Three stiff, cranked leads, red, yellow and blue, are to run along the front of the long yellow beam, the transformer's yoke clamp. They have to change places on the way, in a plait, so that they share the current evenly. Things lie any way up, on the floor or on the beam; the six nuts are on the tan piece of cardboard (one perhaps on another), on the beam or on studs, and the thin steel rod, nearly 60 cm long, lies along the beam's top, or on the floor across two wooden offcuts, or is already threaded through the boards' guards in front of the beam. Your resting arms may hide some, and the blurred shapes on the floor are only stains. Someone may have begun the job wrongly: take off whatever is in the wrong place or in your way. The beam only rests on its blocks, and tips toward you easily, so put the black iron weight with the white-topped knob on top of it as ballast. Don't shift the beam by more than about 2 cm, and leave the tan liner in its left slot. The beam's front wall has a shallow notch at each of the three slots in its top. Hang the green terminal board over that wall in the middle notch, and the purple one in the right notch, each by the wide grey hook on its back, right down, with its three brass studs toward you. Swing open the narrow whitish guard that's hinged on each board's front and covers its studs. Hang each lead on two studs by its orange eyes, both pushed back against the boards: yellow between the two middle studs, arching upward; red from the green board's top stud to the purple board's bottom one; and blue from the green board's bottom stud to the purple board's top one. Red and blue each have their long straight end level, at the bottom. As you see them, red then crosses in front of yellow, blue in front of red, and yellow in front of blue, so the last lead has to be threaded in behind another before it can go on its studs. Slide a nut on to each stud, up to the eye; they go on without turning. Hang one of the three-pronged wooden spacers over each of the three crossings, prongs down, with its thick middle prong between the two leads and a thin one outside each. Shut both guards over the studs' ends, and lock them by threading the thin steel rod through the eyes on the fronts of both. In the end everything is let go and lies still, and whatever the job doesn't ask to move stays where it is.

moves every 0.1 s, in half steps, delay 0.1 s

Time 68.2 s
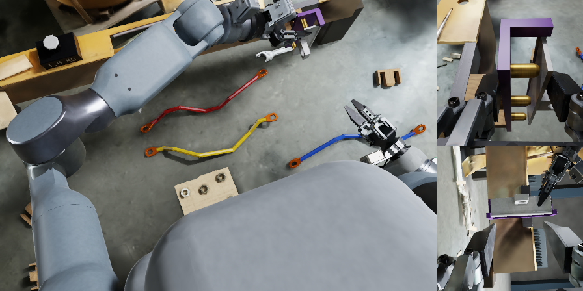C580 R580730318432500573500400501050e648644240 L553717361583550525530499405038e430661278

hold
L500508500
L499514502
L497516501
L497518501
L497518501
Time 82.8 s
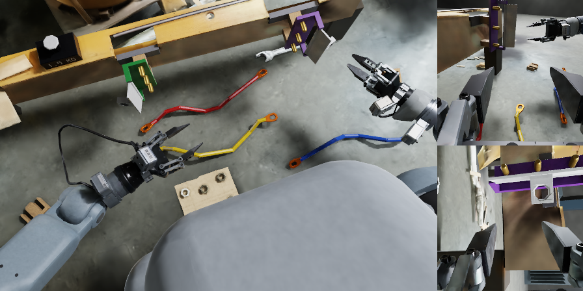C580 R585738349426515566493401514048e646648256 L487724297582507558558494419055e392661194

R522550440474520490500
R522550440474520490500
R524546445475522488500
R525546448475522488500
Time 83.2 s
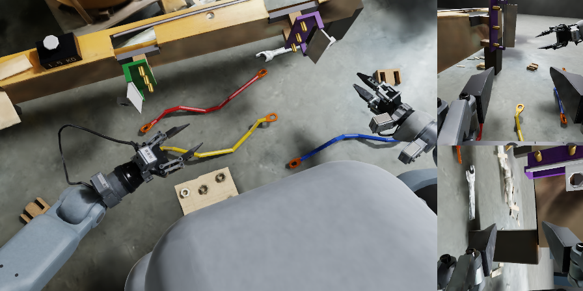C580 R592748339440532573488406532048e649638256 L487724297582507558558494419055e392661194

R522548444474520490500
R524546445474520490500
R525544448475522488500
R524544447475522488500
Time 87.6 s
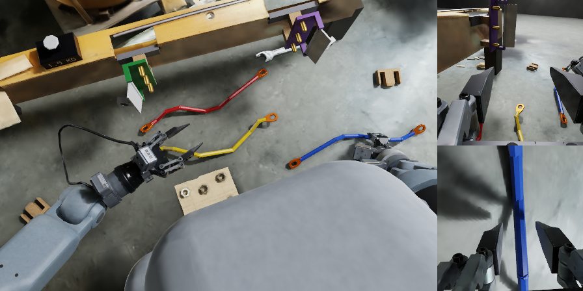C580 R615795310503586551502449586035e646649247 L487724297582507558558494419055e392661194

R503514510
R503510508
R502504505
hold
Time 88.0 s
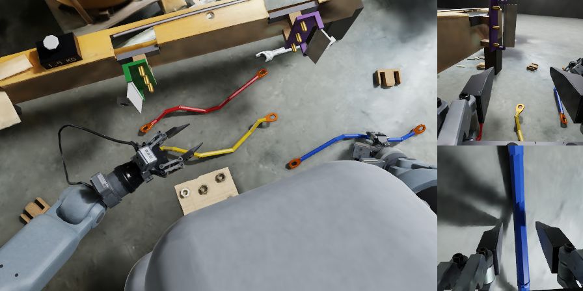C580 R615797311503586551502449586035e645652246 L487724297582507558558494419055e392661194

hold
hold
R500502500502498501465
R500500500502500501465
R500500500500500500476
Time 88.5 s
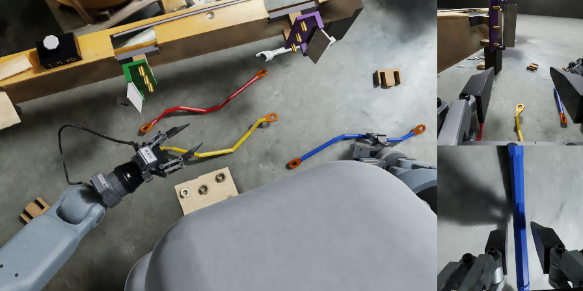C580 R615797311502585552501448585019e645652246 L487724297582507558558494419055e392661194

R500500500500500500488
R500500500500500500488
R500500500500500500488
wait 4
R500470500 L521512506495498496479
R500440500 L543522511488496493479
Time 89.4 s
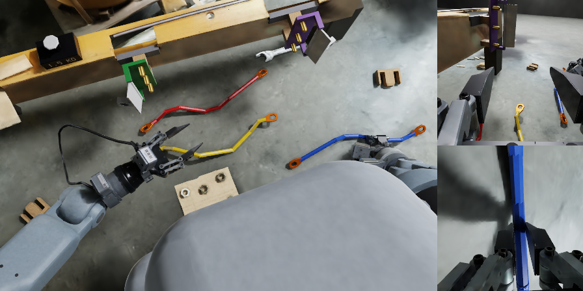C580 R615797311502586552502448586013e646651247 L488724297581507558558493419052e392661194

R498450506 L535516505491496494485
R474458500493498508490 L536516506491496494500
R457454494483498515490 L549524511488496493500e531544497
R463458507488496513490 L543518506490498492500e528538494
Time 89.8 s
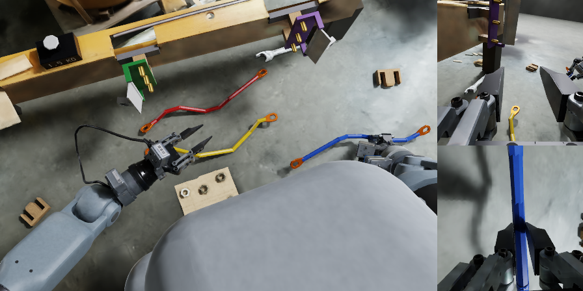C580 R613788310500588548503452588013e649641251 L496728300580508560560485421035e395667195

R456464502485496516490 L536518508490496492500
R445464491477498521490 L543526515488494493500
R455468504486496514490 L540518508491496494500
R454470501485496516490 L539522505490496494500
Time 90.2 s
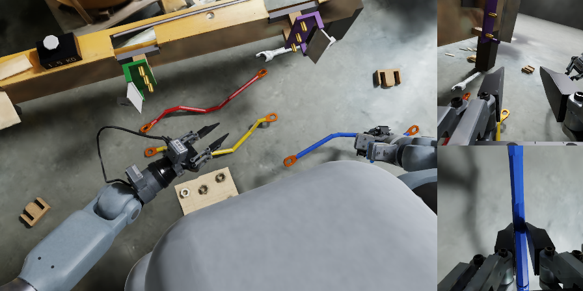C580 R605780310489592536506464593013e650630262 L505732302579507561561476424035e401675196

R444466488475498520490 L547530512486494492500
R459468505486496514490 L543520506490498494500
R457468504485496516490 L538522507490498494500
R447466487475498520490 L544528513488494493500e540538501
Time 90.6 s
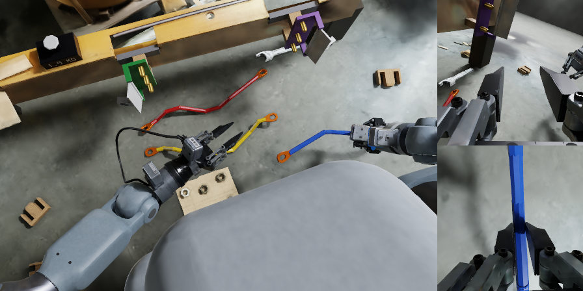C580 R596775308477595524509478597013e648622273 L513736304578508562562468428035e406680198

R459470505486496514490 L542520508491496494500e536532497
R460472499485496516490 L538522507490496494500
R449466488477498521490 L543528515488494493500
R465472501484498513490e482478534 L539518509490496494500
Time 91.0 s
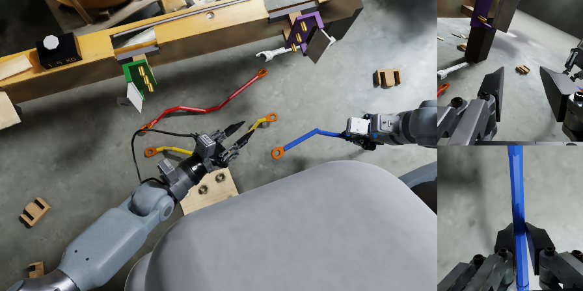C580 R586769306465593509509494599013e644615284 L521740306576509564562460432035e413686199

R464472505484498513490e490488520 L538522507489498496500
R448464496477496519490 L545530512488496493500
R461472506486498514490 L540520508491496494500
R459476511484502513490 L515514500
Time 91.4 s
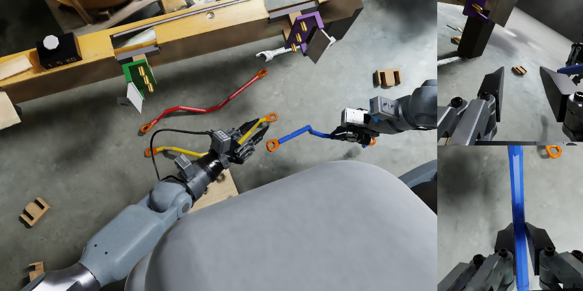C580 R577762305455589495507509599013e642613289 L530744308575510565561452437035e419691201

R445474504474502517490 L498506499
R458482513484502513490
R466496514486504507490
R463500507480508507490
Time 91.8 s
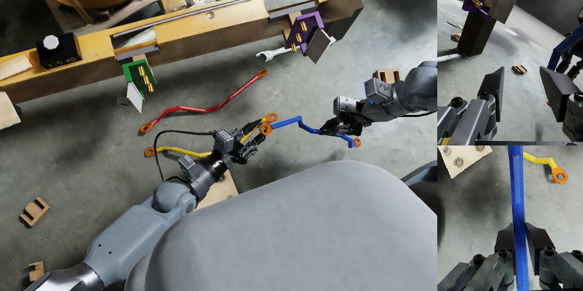C580 R568758306446583485508523597013e639614294 L531745309574511566562452438035e421692202

R459498516481506505490
R479502509488502502490
R484502509491502501490
R482502508490504503490
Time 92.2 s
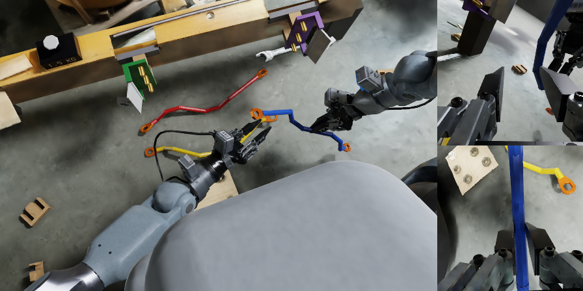C580 R562758307443579477511534593013e632615304 L531745309574511566562452438035e421692201

R478502511490504503490
R484502509493504501490
R485502509493504501490
R486500507493504501490
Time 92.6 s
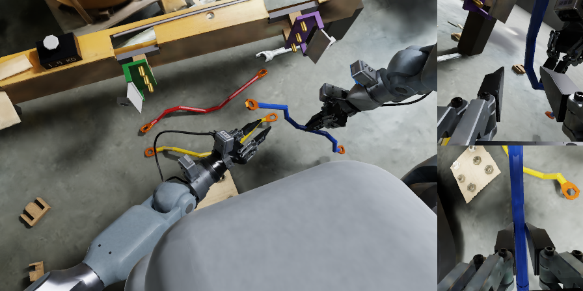C580 R559758309441576474513541590013e628616308 L531745308574511566562452438035e421692201

R486502507493502501490
R486502507493502501490
R491502505
R497500503
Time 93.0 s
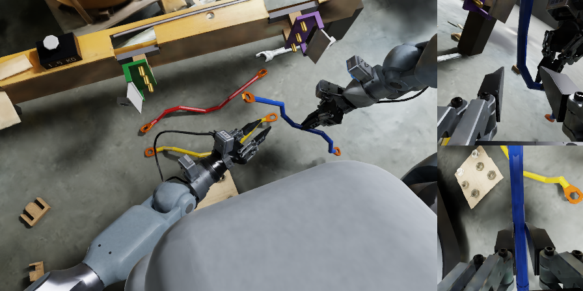C580 R556758309440575472514545588013e626618310 L531745308574511566562452438035e421692201

hold
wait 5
L516506509498500499500
L531510519
L541510527
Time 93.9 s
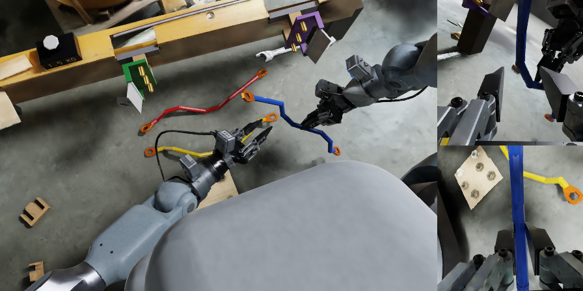C580 R556758310440575471514545588013e626618310 L533746309574512566562451439035e422693202

L536512528499500497500
L524512520
L519508518
L517506517
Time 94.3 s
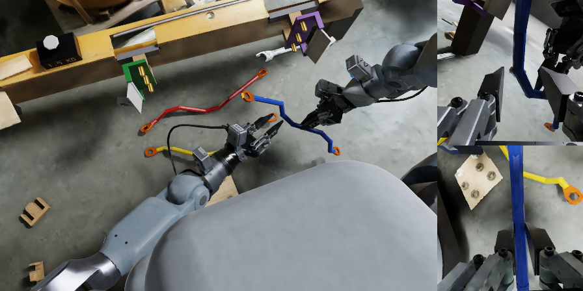C580 R556758310440574471514545588013e626618310 L539748313575511566561450439035e428697207

L519502518
L514504514
L506502511
L507500509
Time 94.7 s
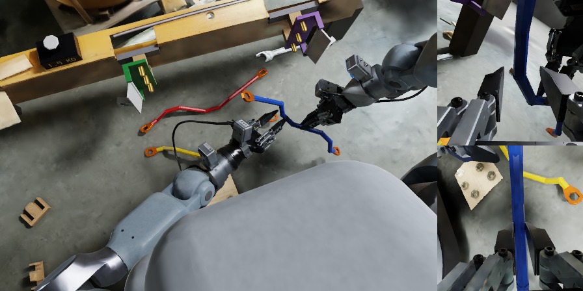C580 R556758310440574471514545588013e626618311 L542748316575511566561450439035e431698209

L510500513
L512500513
L510502513
L505502509
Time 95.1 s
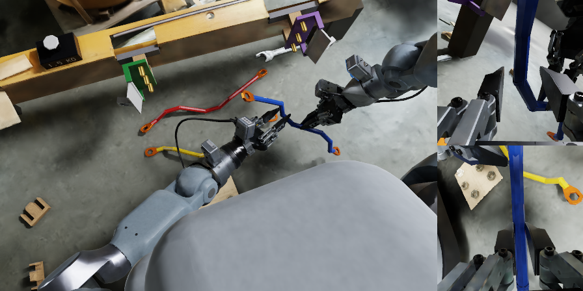C580 R556758310440574471514545588013e626618311 L544748318575511566561450439035e432699210

L503500503
hold
hold
L501500503500500500465
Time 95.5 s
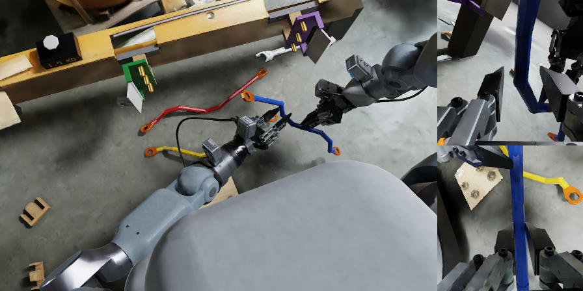C580 R556758310440574471514545588013e626618311 L545749318575511566561450439035e433699211

L501500503500500500465
L499500502500500500476
L502498501500502500488
L502498501500502500488
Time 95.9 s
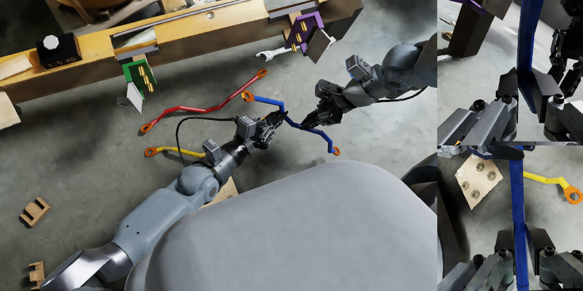C580 R556758310440574471514545588013e626618311 L545749319575511566561450439013e433699211

L500498500500500500488
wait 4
R500500500500500500514
R500500500500500500514
R500500500501500498512
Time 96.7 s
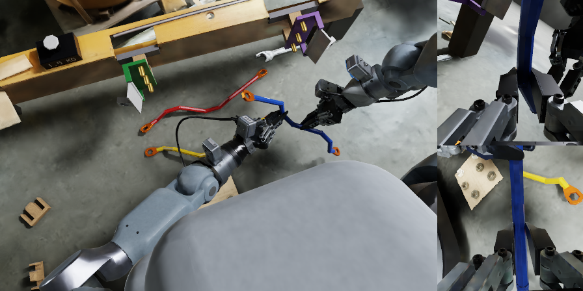C580 R556758310440574471514545588018e626618311 L545749319575512565561450439013e433699211

hold
hold
R505502498
R505502498
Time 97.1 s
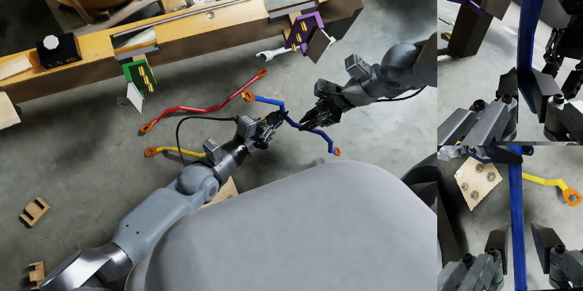C580 R555758310440575472514545588025e626617310 L545749318575511565561450439013e433699211

R503502499
hold
R520478510 L485508505494492493490
R536456517 L471516508487482488490
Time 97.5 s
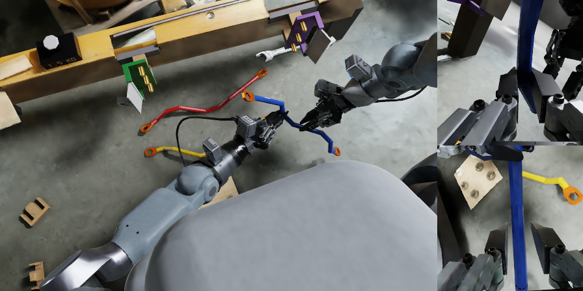C580 R557758310440575471514545588025e626617310 L544749319574511566561449440013e433699211

R527464518 L480516503490486492490
R517458517504504506500 L481512503490486492490
R521442517504506510500 L475512509487484488490
R525438519506510511500 L471516508487482488490
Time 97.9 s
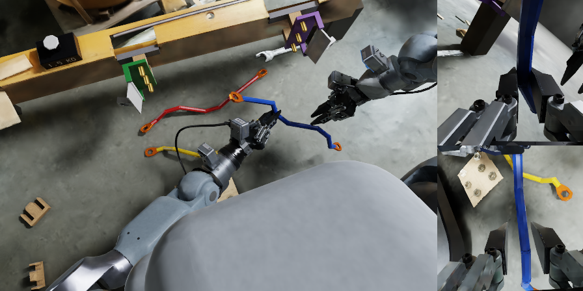C580 R563749313439574473515544588025e634614299 L540751320568512573563440451013e435699206

R506440522512516518500 L467518508486480488490
R492438520516522526500 L462520508481476484490
R486452518516524530500 L456518513480474481490
R479462535519528533500e520568385 L458514513480474481490
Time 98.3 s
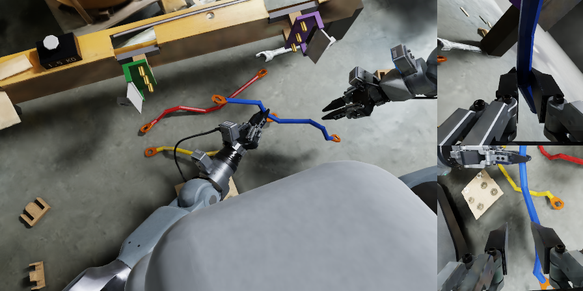C580 R566739314428567485520541589025e648623271 L532756321557515581563428469013e437700201

R491474529520524530500e505536433 L457510515480476481490
R501488518517524528500 L457506515478478480490
R502490516515524528500 L456504519479478478490
R500490515515524528500 L454500518479480478490
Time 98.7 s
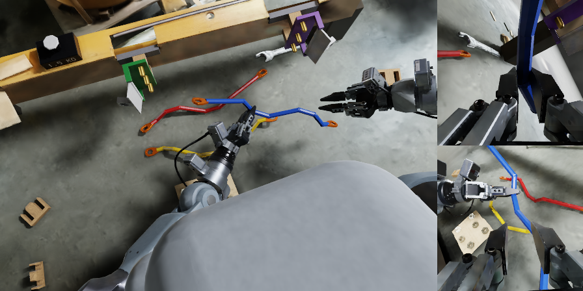C580 R563734319414550507527534590025e650634253 L523759324545521587555417492013e440700196

R498488514515524528500 L455502514479480478490
R498490514515524528500 L457498515479480477490e512498475
R498490516515524528500 L464500509477482476490
R500490515515524528500 L465498507477484476490
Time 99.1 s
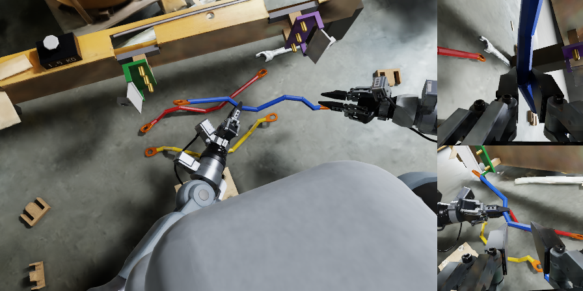C580 R563731322409531526536530589025e647645241 L514760327536529588540410513013e441700192

R500488515517524528500 L471496503480486475490
R500490515517524528500e451580439 L471496501480486475490
R500490517514524529500e440586439 L476492501478488474490
R503488520517526528500 L477484504479488472490
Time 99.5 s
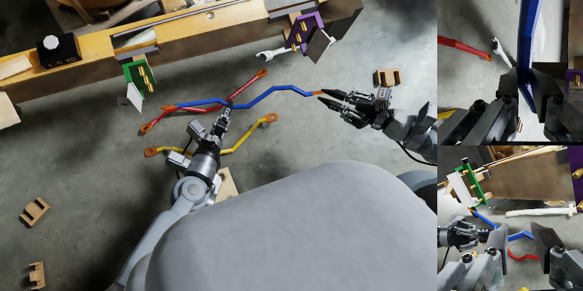C580 R562729324410508543544529585025e640658230 L508761327533538587521408532013e442699188

R503490519511516515500 L476470512482490471490
R501500507502504505500 L478462517482492471490
R502498505e481520484 L481450527485494472490
Re477522478 L486446529488496476490
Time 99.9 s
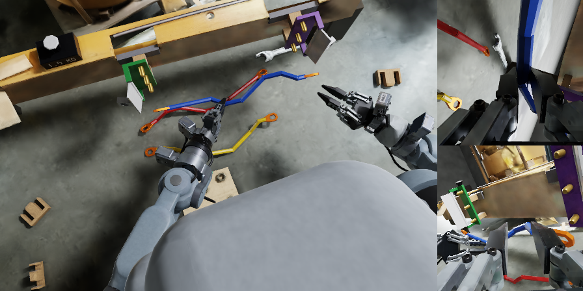C580 R562728326414497551548529583025e633667224 L504757328536544582499412547013e442699187

R506496507 L487450527490496481490
R506494507 L491468518497498490490e507502503
L497472514499500493490
Re481516482 L498478510496500490490
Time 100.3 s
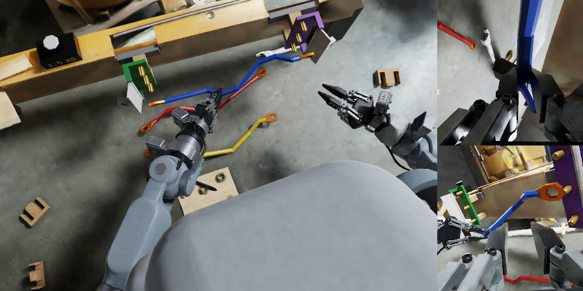C580 R563728327414497551548528583025e631669222 L502750332539545580488416553013e442699188

Re478518480 L496472516497498490490
L494476515499498493490
L497478512497498492490
L496480511497500492490
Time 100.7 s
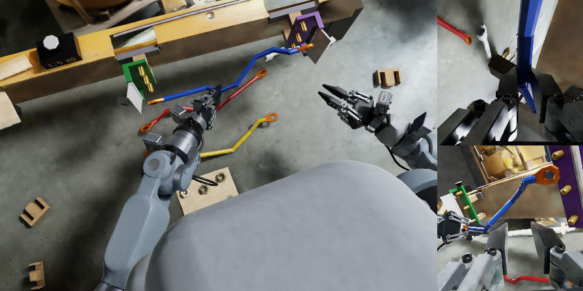C580 R563728327414497551549528583025e629671221 L502747333541545579482419556013e442699189

L497478512499500493490
L496480511498500495490
Re487510488 L499484508
Re489508489 L499488508
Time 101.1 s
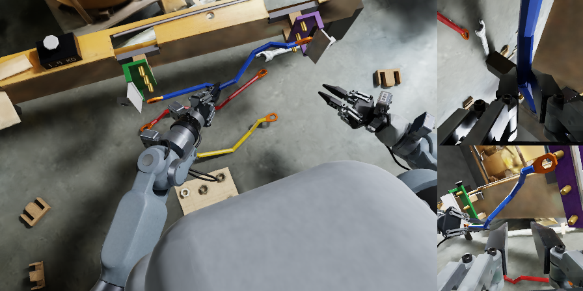C580 R563728327414497551548528583025e628671220 L501744334543546578479421558013e442700190

L500494504
L499496504
L499496504
L499496504
hold
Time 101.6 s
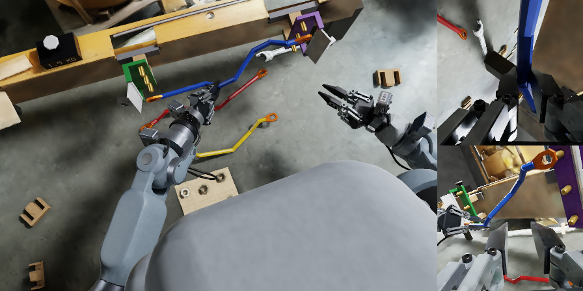C580 R563728327414497551548528583025e627672220 L501743335543546578479421558013e442700190

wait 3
L503500510
L503500520
L500500522
L497502518
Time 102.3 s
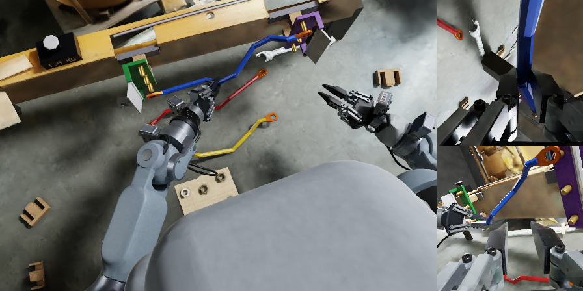C580 R563728327414497551548528583025e627672219 L501743338543545578478421557013e443700192

L495504517
L493502519
L491502516
L493500517e486498518
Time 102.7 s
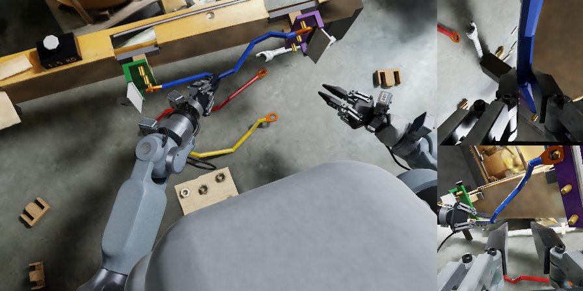C580 R563728327414497551548528583025e627672219 L500743341543545578479421558013e443701196

L493500517e484498519
L496500516
L497500512
L500500506
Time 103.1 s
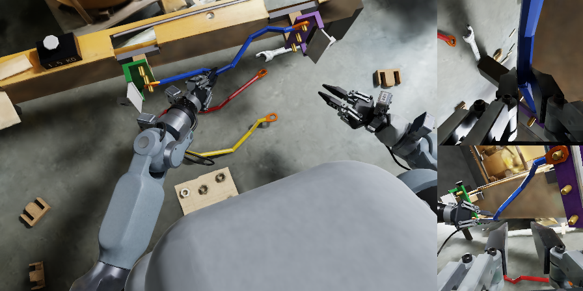C580 R563728327414497551548528583025e627672219 L499743344543545578479421558013e441701199

hold
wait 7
R482516491501494492509 L497500501500498500514
R464532483502486486509 L497500501500498500514
R452538481501480481507 L497500501499500502512
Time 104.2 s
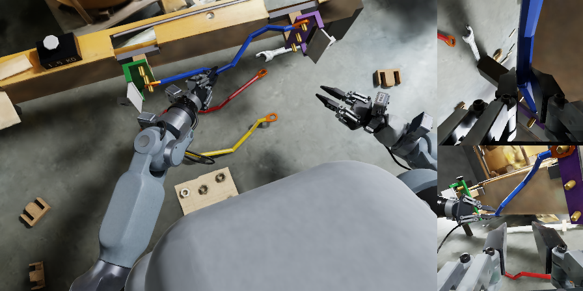C580 R560730326413500549547526584030e627672220 L499743345543545578478421558018e441701199

R448542479502478479500
R446542478502478479500e502508522 L491488475
R444542478501478481500e498510521 L481478451501500498500
R445540480501480481500 L472474441500500500500
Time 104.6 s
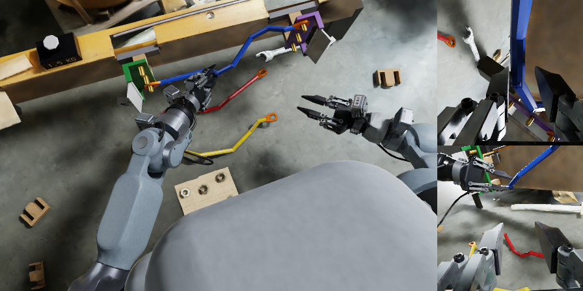C580 R550739321407514535537519591034e629673225 L498741342543545578479421557026e439700197

R446542478502480479500 L468476440501502503500
R444540478502478479500 L463488442501502509500
R444540478501478481500 L460502443501504513500
R444540478501478481500 L460508443500504515500
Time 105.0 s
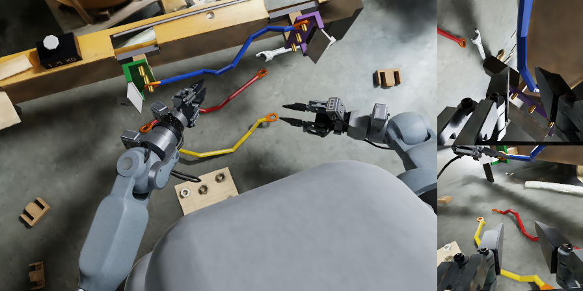C580 R540748317406528521525513596034e629675230 L490738331541547578483420557026e433695186

R445542476500478478500 L458510444500504515500
R444540478502478479500 L460510443501504513500
R444538478501478481500 L460510443502504516500
R444540478501478481500 L460512443500504515500
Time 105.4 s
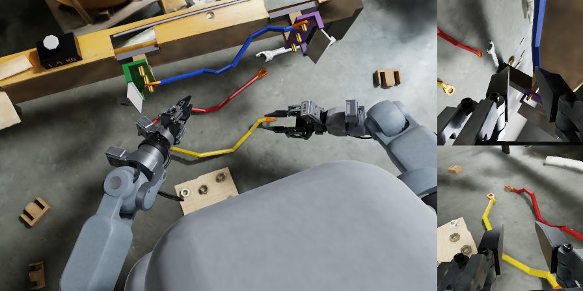C580 R530757312410542507512510599034e628677237 L482740320538550578493418556026e425688177

R444540478502478479500 L460510443500504515500
R442540477502478479500 L458512444500504515500
R441540476501478481500 L460512443500506515500
R442540477501478481500 L459512442500506515500
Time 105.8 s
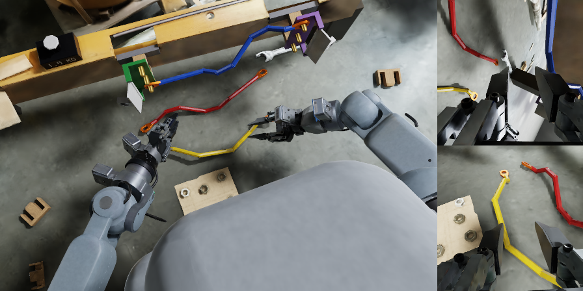C580 R520767308417556494498508600034e624682245 L473742310535553577504417555026e419679168

R443540475501476481500 L459512442500504515500e480450459
R443540475501476481500 L459512442500504515500e483450461
R445542476501478481500 L460512443500504515500
R465526484500488489500 L476510464499502508500
